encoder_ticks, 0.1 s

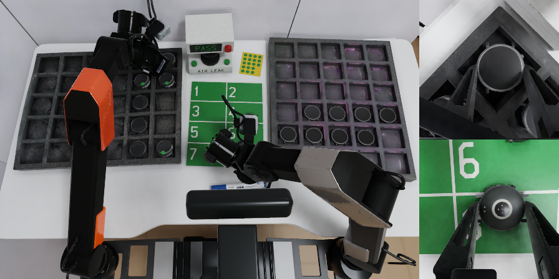R joints 59 115 -68 25 -31 58, 269 -61 18, 54 -4 -84, -8 -100 0, 46. L joints -12 144 -131 41 -19 26, 549 155 38, 43 -43 -79, -70 -72 1, 46. Camera 9 25 790, 35 1 -94, -2 -100 -2
2717,3357,1274,2333,1690,2703,46,1915,3681,555,2509,1828,2345,46

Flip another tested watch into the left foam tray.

2718,3352,1260,2352,1690,2704,34,1913,3674,572,2495,1833,2347,59
